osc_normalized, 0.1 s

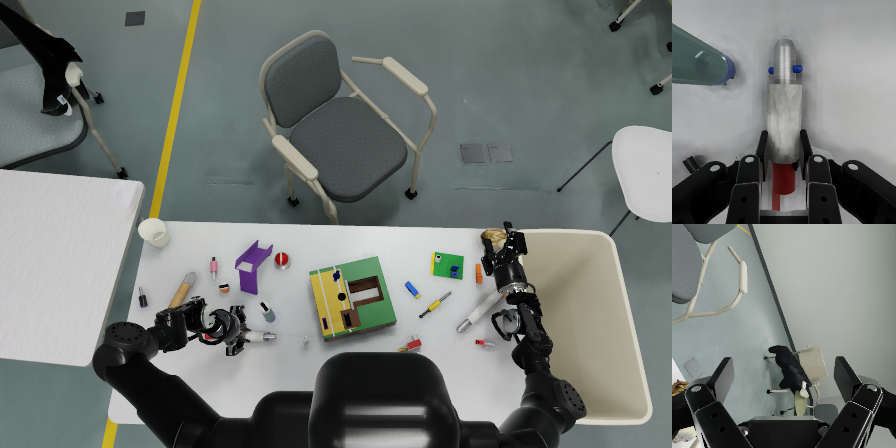R 548 -371 212, 98 12 -13, 16 -32 93, 87. L 265 303 23, 1 -25 -97, -100 -5 0, 28. Camera 28 29 1372, 41 3 -91, 6 -100 0

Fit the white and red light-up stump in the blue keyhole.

[0.000, 0.000, 0.000, 0.000, 0.000, 0.000, -1.00, 0.000, 0.000, 0.000, -0.001, -0.004, 0.003, 1.00]
